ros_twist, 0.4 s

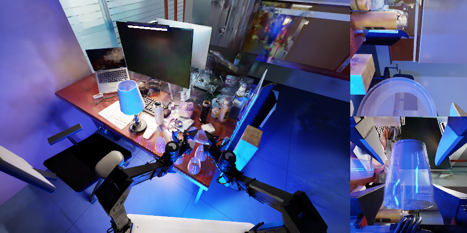R 403 -76 215, 91 42 0, 0 0 100, 74. L 405 -26 217, 75 -66 0, 0 0 100, 87. Camera -52 56 846, 69 4 -73, 6 -100 0

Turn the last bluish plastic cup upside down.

right_twist: {linear: {x: 0.000, y: 0.000, z: 0.000}, angular: {x: 0.00, y: 0.00, z: 0.00}}
right_gripper: {position: 0.050}
left_twist: {linear: {x: 0.011, y: -0.009, z: -0.001}, angular: {x: 0.00, y: 0.00, z: 0.00}}
left_gripper: {position: 0.087}
